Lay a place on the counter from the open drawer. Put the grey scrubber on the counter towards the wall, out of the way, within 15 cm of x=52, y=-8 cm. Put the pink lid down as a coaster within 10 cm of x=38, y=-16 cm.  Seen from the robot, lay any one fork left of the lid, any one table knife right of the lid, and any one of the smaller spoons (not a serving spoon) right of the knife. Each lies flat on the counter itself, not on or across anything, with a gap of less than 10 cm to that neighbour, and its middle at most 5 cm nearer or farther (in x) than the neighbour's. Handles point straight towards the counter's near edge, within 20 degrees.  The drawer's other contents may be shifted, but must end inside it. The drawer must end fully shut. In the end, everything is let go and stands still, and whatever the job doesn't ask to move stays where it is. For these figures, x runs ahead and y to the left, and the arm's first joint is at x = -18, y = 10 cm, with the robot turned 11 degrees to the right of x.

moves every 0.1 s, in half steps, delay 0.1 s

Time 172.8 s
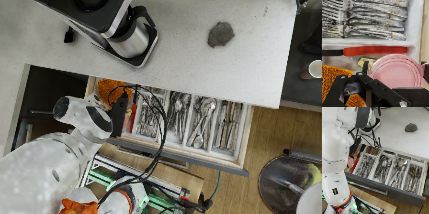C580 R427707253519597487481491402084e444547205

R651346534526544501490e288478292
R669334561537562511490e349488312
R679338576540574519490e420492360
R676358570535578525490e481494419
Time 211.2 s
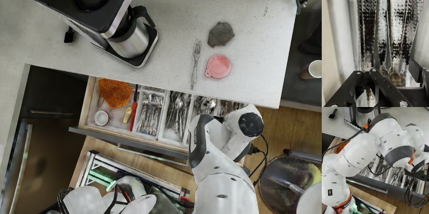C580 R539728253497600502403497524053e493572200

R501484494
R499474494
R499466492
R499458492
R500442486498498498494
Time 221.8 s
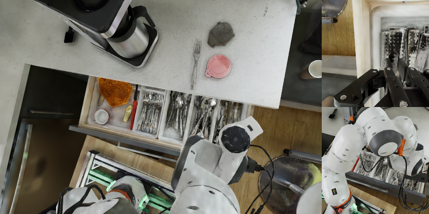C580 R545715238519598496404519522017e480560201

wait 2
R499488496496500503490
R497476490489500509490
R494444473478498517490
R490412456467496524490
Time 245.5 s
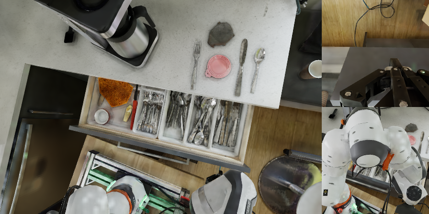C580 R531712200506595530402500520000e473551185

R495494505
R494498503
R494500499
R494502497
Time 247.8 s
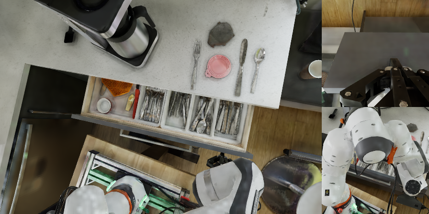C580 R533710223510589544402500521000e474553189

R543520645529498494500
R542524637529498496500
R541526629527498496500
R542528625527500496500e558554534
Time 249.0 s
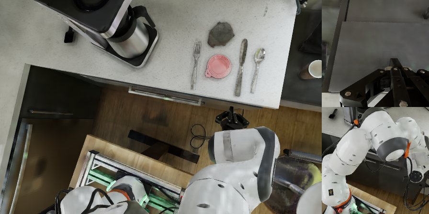C580 R543709269514570570402501519000e485564201

R520528547
R520530543
R519532537497504504500e515534538
R518534531495504505500e513532538
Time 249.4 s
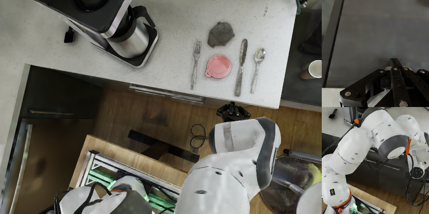C580 R545709276514569571402501518000e485566204

R515532524495504505500
R513528524497504504500
R511526524
R511526524
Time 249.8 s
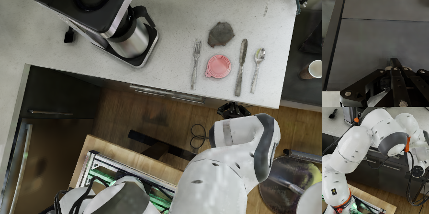C580 R545710277514570570402501519000e485566207

R511526524
R511526524
R511524524
R509518523
R509510523
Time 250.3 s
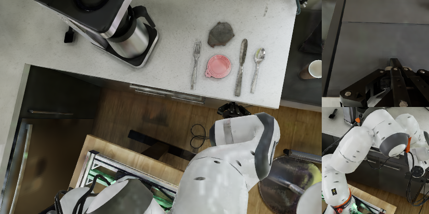C580 R546712276514571569402501520000e486568207

R507506523
R507504525
R507502525
R507502525
R507502525
R507502525
R507502525
R507502525
R507502525
R507502525
R505500511
R502498498
R498492471
R494486443
R489468414504500503540
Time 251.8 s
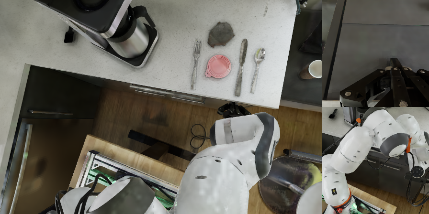C580 R546713276514571569402500520000e486568207

R481450386502500502540e456440454
R471438381502498502540e444430448
R464432388502498502540
R459440414502498502540
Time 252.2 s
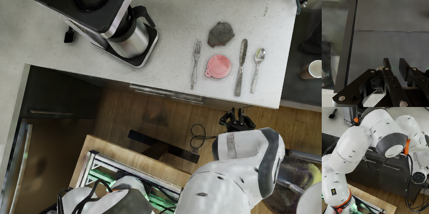C580 R548709265516571569402501521026e484564203

R456452436501496504540
R460468454499496504540
R464482465499496504538
R469490472499498504529
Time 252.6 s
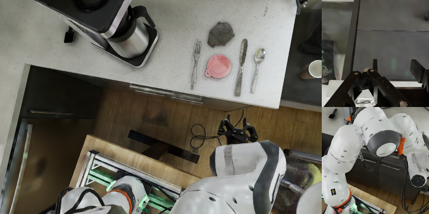C580 R546703258516570569402501521063e479558200

R473494474499498504519
R475494474499498504510
R477494477
R481492479
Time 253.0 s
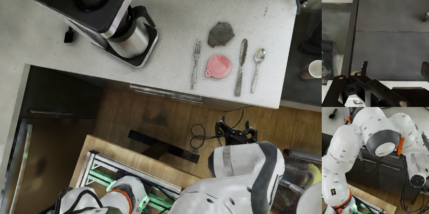C580 R545703257515571569402500521087e478558199

R488492484
R495492491
R498496498
hold
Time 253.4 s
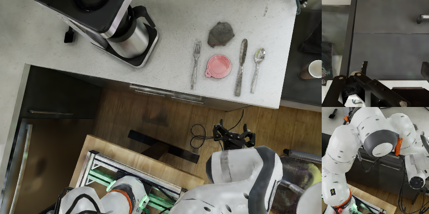C580 R543702254514571569402500520087e476556198

R501502504
R501504504
R501504504
R501504504
R504504503
R504504501
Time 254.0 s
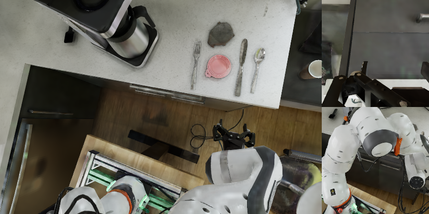C580 R542701255514570570402499520087e476556197

R504504501
R504504501
R504504501
R504504501
R504504501
R504504501
R504504501
R504504501
R504504501
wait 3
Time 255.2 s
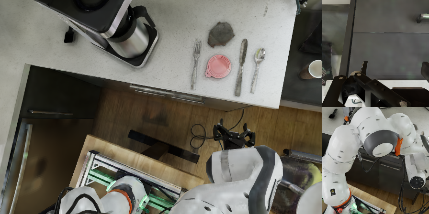C580 R543702255514570570402499520087e477556198

done
